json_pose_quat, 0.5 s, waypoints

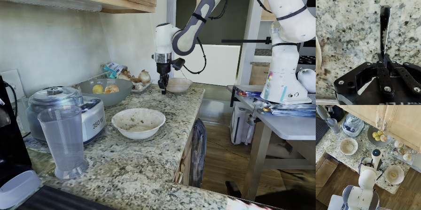R 570 -67 56, -3 -9 -100, 29 95 -9, 9. Camera 588 945 384, 1 -93 -37, -100 -2 0
{"arm": {"position": [0.570, -0.067, 0.056], "rotation": [0.010, -0.149, -0.988, 0.046], "gripper": 0.009}}

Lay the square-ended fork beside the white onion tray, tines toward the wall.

{"arm": {"position": [0.533, -0.137, 0.022], "rotation": [0.010, -0.174, -0.982, 0.072], "gripper": 0.000}}
